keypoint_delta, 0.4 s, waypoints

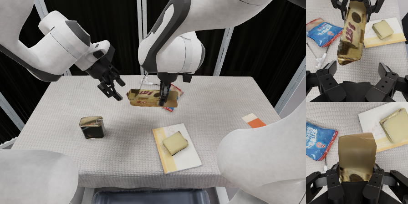R 27 514 571, -16 99 3, -7 2 -100, 54. L -131 467 560, 55 83 -2, -1 -1 -100, 81. Camera 669, -1 69 73, 100 2 0

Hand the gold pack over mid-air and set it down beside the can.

R454497498490502466503499516 L502492495499503501493502510
